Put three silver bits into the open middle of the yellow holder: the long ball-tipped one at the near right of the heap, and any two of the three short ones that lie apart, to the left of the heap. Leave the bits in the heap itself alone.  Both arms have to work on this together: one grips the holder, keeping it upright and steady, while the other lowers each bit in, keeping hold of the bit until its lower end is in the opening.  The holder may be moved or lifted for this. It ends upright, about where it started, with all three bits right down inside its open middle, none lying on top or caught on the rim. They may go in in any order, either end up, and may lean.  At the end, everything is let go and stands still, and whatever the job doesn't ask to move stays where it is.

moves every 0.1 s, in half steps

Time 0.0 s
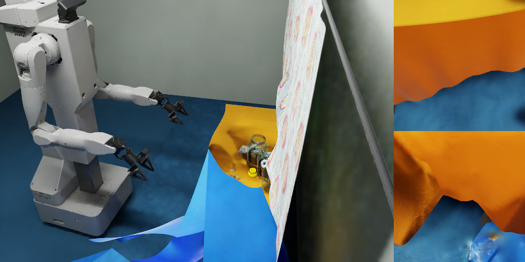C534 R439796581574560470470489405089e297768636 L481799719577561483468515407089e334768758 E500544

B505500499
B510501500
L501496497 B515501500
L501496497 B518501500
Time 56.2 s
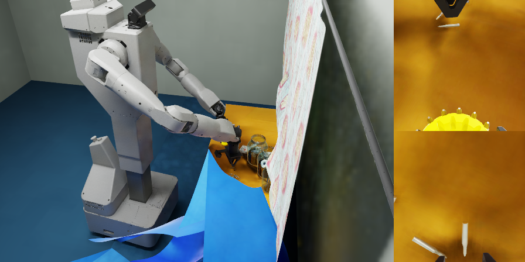C534 R550820630500600500474500597021e469714578 L541808669512551415401500486045e459742784 E500544

R494514500
R495514497
R500512500
R500514500
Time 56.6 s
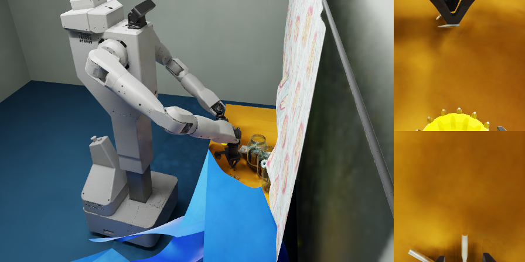C534 R549822630500600500474500597021e468716579 L541808669512551415401500486045e459742784 E500544

R499516503
R499514503
R500512500e492516507
R500510500e492516507
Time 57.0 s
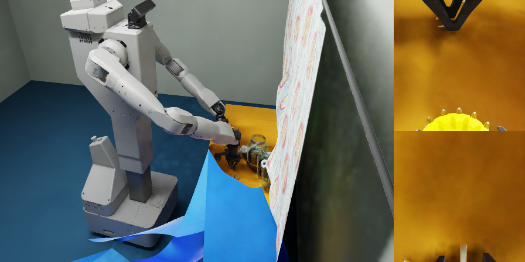C534 R549825631500600500474500597021e468717580 L541808669512551415401500486045e459742784 E500544

R497512499
R497512497
R500510500
R500500500
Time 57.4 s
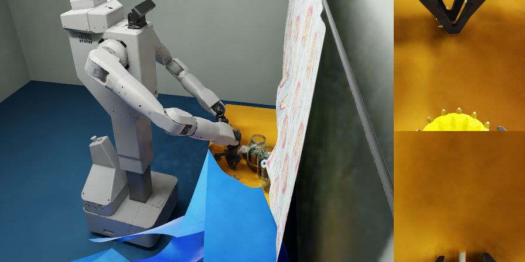C534 R549826631499600500474500597021e467718581 L541808669512551415401500486045e459742784 E500544

hold
hold
hold
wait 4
R500500500500500500495
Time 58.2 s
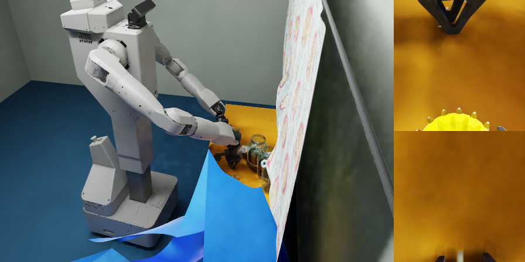C534 R549826631500600500474500597020e468718581 L541808669512551415401500486045e459742784 E500544

R500500500500500500495
R500500500501500502495
R501500502501500502495
R500500500500500500495
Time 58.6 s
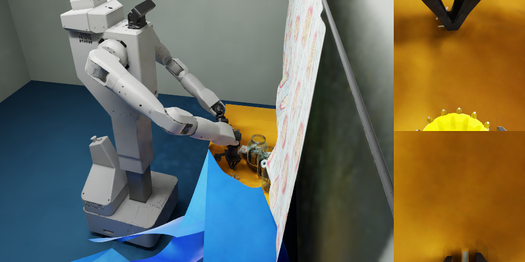C534 R549826630500600499474500597012e468718581 L541808669512551415401500486045e459742784 E500544

R498500501500500500495
R498500501500500500495
R501500502500500500495
hold
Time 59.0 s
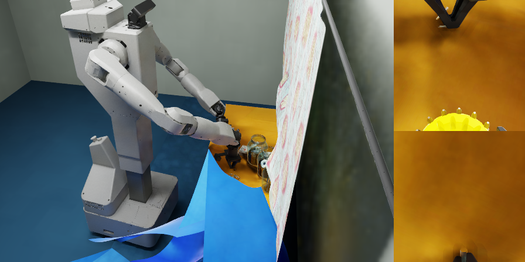C534 R549826630500600499474501597003e468718581 L541808669512551415401500486045e459742784 E500544

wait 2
R500488500501502497508
R500476500502504493500
R499464503503512491500e469514464
R500460494503522489500e463520460
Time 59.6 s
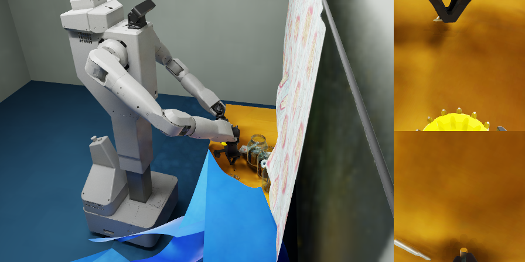C534 R550819633506600501480501598003e465718578 L541808669512551415401500486045e459742784 E500544

R491472497504532492500
R479484501501534497500
R483484512501536497500
R489480518501536497500
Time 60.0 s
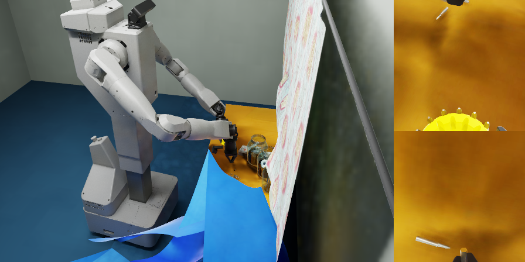C534 R548815632509600498506501600003e460722573 L541808669512551415401500486045e459742784 E500544

R490480520503536501500
R490484514505538503500
R490484514508536506500
R490484514511534507500
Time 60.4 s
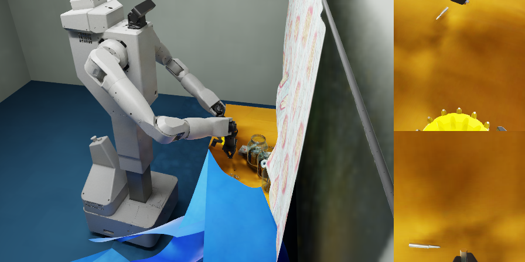C534 R546811636506600501531497595003e459725574 L541808669512551415401500486045e459742784 E500544

R492484513513534508500
R491486509516532511500
R490488508519532513500
R489488506519532513500
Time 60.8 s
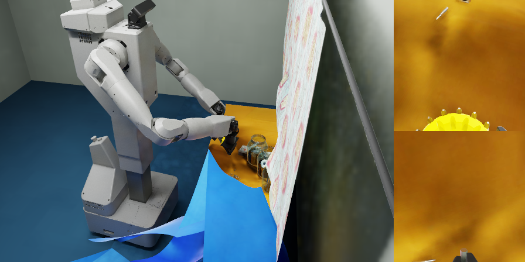C534 R545807639500599513553489584003e456727574 L541808669512551415401500486045e459742784 E500544

R489488506519530513500
R489490506522528514500
R491490505523528513500
R491490505523528513500
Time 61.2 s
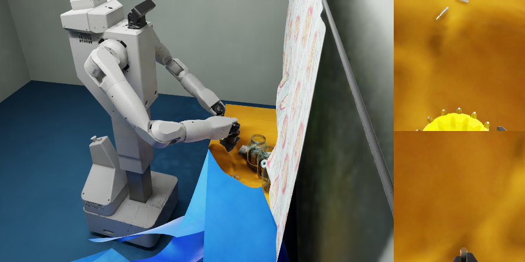C534 R543804642495595530570482569003e453729573 L541808669512551415401500486045e459742784 E500544

R490492501522526514500
R491490503522526516500
R491490505524526515500
R494490506526526515500
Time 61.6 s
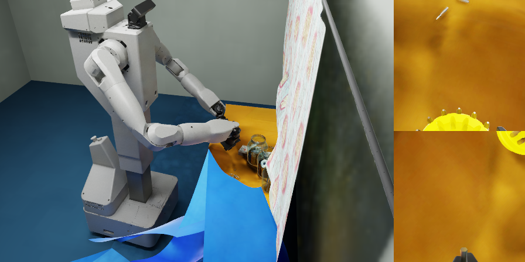C534 R542801644493588547583479552003e450732573 L541808669512551415401500486045e459742784 E500544

R491492505526526515500
R491494503524526515500
R491494505524524515500
R491492505525524513500
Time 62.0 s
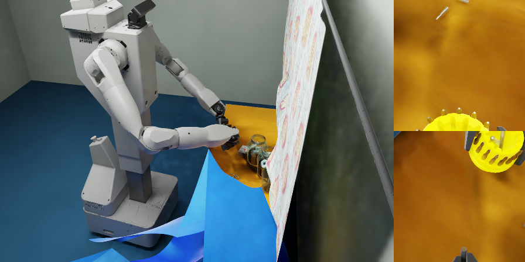C534 R541798646494577563592481533003e445736572 L541808669512551415401500486045e459742784 E500544

R494492506525526513500
R491494503524524515500
R490494508526524515500
R491490509526524515500
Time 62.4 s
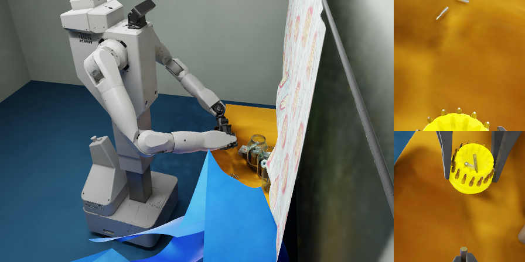C534 R540795648499564577598486512003e439740572 L541808669512551415401500486045e459742784 E500544

R491492509526524515500
R491494509526524515500
R492496513526526515500
R491496518526526515500
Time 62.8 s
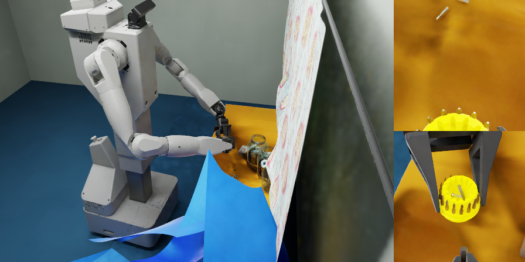C534 R539793651509548587600495493003e432745574 L541808669512551415401500486045e459742784 E500544

R491506524518516511500
R494514527508508506500
R502512525505504503500
R504504524504504501500
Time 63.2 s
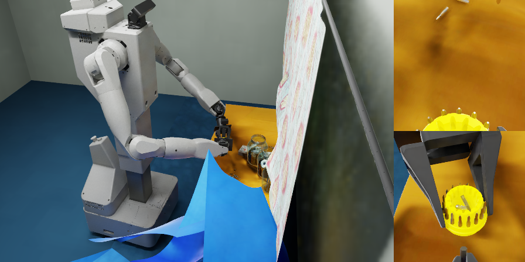C534 R538795655512543589599500486003e429748576 L541808669512551415401500486045e459742784 E500544

R504502520
R504506513
R502508512
R504508511e509498503
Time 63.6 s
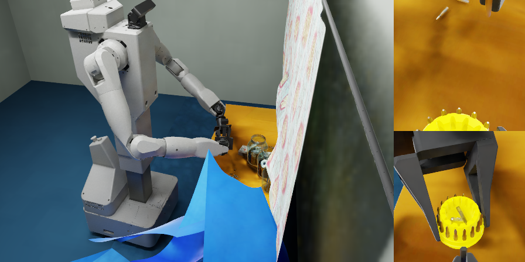C534 R539795657513542590599500485003e430749578 L541808669512551415401500486045e459742784 E500544

R503506514e509496503
R504502505
R508494499
R509492495
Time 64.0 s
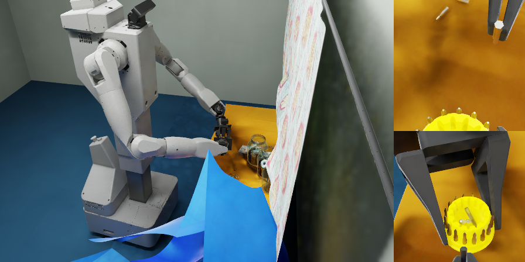C534 R537798659512543590599501486003e430749579 L541808669512551415401500486045e459742784 E500544

R507494496
R505494496
R506494498
R506496498
R506496498
R503496497
R503498497
R504498499
R504496499
R504498499
R503498497
R503496497
R503498497
R504498499
R504498499
R503498497
R503498497
R504498499
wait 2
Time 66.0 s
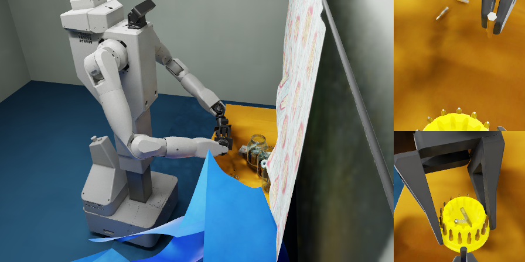C534 R538797659513543590599501485003e430749579 L541808669512551415401500486045e459742784 E500544

hold
hold
R502498512
R504498524
R505498540
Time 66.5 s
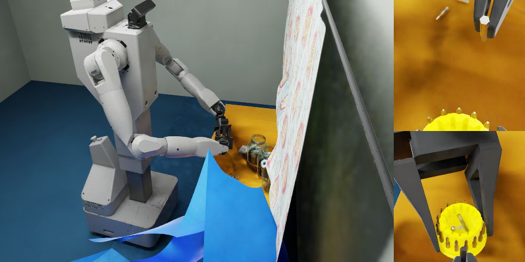C534 R539797661514542590599500485003e431749580 L541808669512551415401500486045e459742784 E500544

R506498551
R505500553
R505500547
R505500534
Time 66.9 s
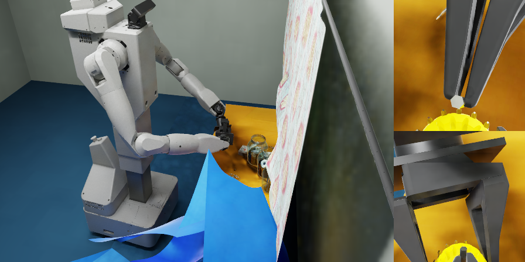C534 R540796670513542590599500485003e433750584 L541808669512551415401500486045e459742784 E500544

R504506524
R503510520
R500510513
R498510507
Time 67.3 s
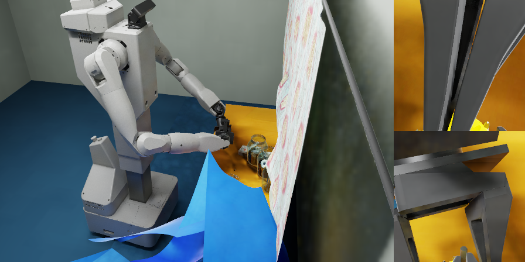C534 R541797673513542590599501485003e435750587 L541808669512551415401500486045e459742784 E500544

R499512503
R498514501
R498514501
R497514503
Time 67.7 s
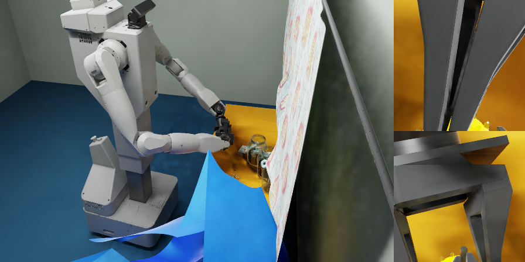C534 R541799673514542590599501485003e435751587 L541808669512551415401500486045e459742784 E500544

R497516503
R497512503
R496508501
R496504501
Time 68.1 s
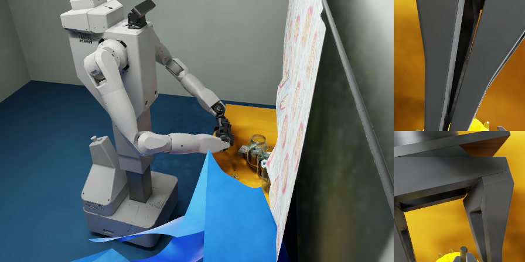C534 R542801673514542590599501485003e435751588 L541808669512551415401500486045e459742784 E500544

R496504501
R496504501
R496504501
R496504501
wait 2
R500504500
R500508500
R501506502
R501504502
R501500502502500499514
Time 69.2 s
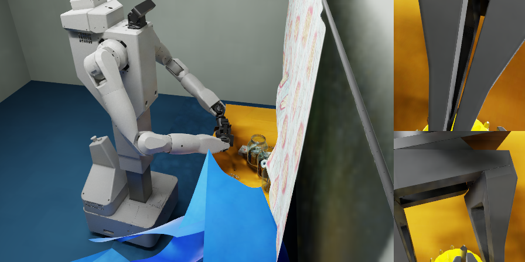C534 R541802673513542590599500485005e435751588 L541808669512551415401500486045e459742784 E500544

R501500502503500501508
hold
hold
hold
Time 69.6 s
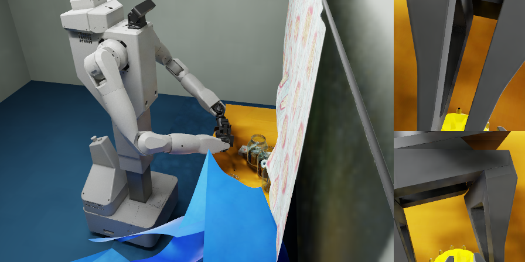C534 R541802673513542590599501485011e435751588 L541808669512551415401500486045e459742784 E500544

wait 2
R497484484498500501500
R496466468496500499500
R492466444489500499500
R492484418482504502500
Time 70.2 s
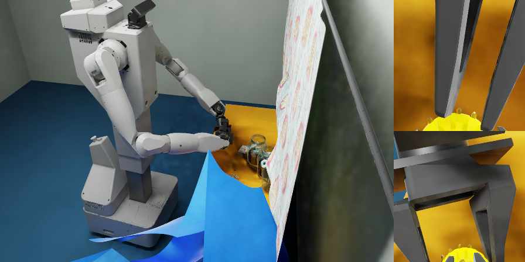C534 R540797669513545588599501485011e433750583 L541808669512551415401500486045e459742784 E500544

R491492417480504503500
R492492418488506502500
R489490423494508500500
R487494424494510500500
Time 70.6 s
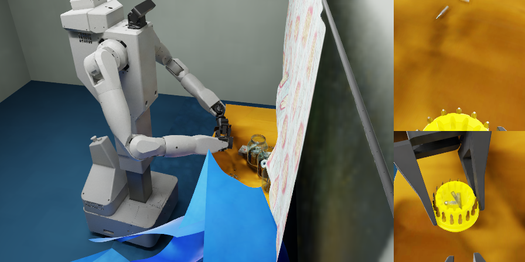C534 R539794653516552584598500481011e429747573 L541808669512551415401500486045e459743784 E500544

R482496428494510502500 L499500490500496500490
R480502422497512503500 L498500482498492501490
R482502422496512501500 L494502475499490503490
R482502422496512501500e463482451 L489502461499486503490
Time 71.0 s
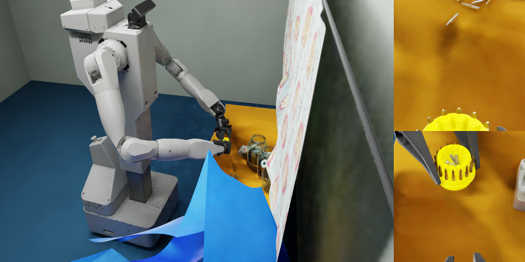C534 R536794639522554581596500473011e421745565 L543808666518551416402501480045e458744783 E500544

R480498422498512501500 L486504452501482502490
R484496421498510501500 L482500447499482503490
R484498421498510501500 L482500441499480503490
R483498423498512501500 L486500439498476501490
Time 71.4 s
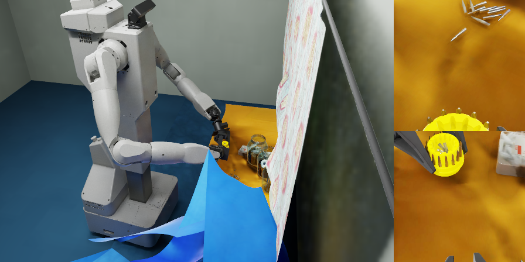C534 R533792625528555579594501466011e415741557 L542808657530551420406501465045e454749777 E500544

R480498429498512501500 L485502435496476501490
R479500425499510503500 L487502435497476503490
R480500422499510503500 L492504437499474503490
R485498425498512501500 L499500441498476501490
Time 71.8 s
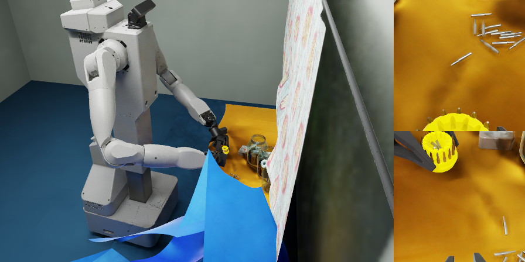C534 R531792611533556576591501459011e408738551 L541808646544551426414500448045e448756767 E500544

R482498428498512501500 L512498435498472501490
R481498430498510501500 L526502432499466503490
R485500456498506501500 L517502450499478503490
R492502469 L520502451496482501490
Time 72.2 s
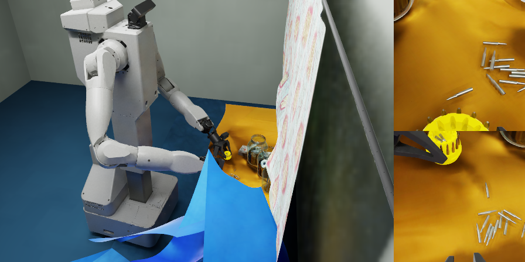C534 R528791599538557573589501454011e402735547 L544809635556551435425498434045e444763752 E500544

R494498475498504501500 L545502458500474500490e489524409
R495498485 L548502467502474499490e490520415
R495500491 L542496448498478501490
R496502495 L551500449498476501490
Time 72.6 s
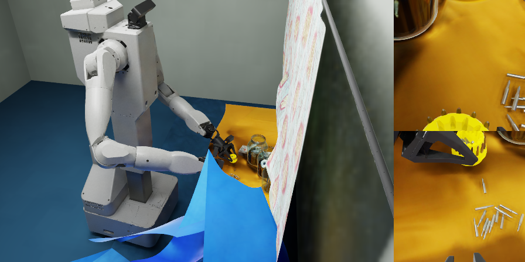C534 R527791597538557573588501453011e401735546 L553811630567552446438499422045e444765738 E500544

R499502496 L554504461500476500490
L559496461497476499490
L562496458497474499490
L559502461500474500490
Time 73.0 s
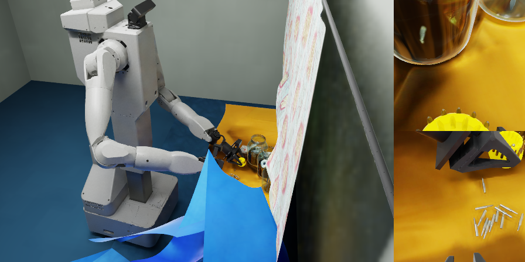C534 R527791597538557573588501453011e401735546 L565813625576552460454499411045e447765721 E500544

L556500454499476498490
L559502455497476499490
L556506460498478501490
L537500471500488500490
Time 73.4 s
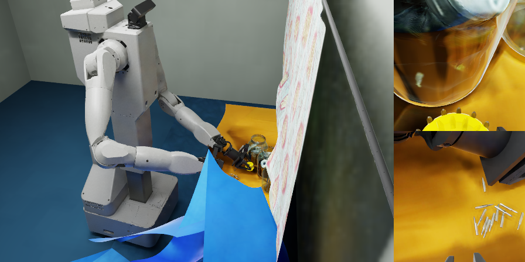C534 R527791597539557573588501453011e401735546 L576814618581552472468499405045e453762705 E500544

L521510480500492500490
L515522489500494500490
L511534494503494501490
L506518494e520492496
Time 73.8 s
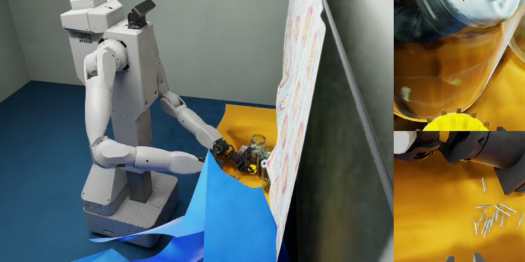C534 R527791597539557573588501453011e401735546 L579819617582552476473499404045e456759699 E500544

L502512493e518494504
L506504494
L511508507
L504514507
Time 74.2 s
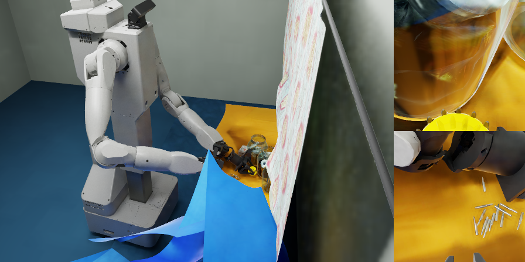C534 R527791597539557573588501453011e401735546 L579820616583551477473499404045e458759699 E500544

L501516502
L499512498
L501506496e515496506
L501506496e516496509
